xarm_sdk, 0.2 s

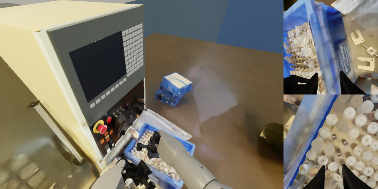R 586 26 164, 1 23 -97, 100 -4 0, 25. L 449 42 227, 17 -54 -82, -58 62 -53, 32. Base. Camera 155 61 1049, 76 1 -65, -1 -100 -3
right.set_servo_cartesian([586.0, 26.5, 164.0, 179.8, -13.4, 88.0])
right.set_gripper_position(236)
left.set_servo_cartesian([449.4, 41.5, 227.1, -147.1, -12.1, -144.4])
left.set_gripper_position(299)
base.move(0.0, 0.0, 0.0)

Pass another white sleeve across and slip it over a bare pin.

right.set_servo_cartesian([583.2, 9.2, 169.3, 179.6, -13.1, 83.1])
right.set_gripper_position(231)
left.set_servo_cartesian([468.2, 22.9, 219.0, -147.5, -12.2, -144.2])
left.set_gripper_position(305)
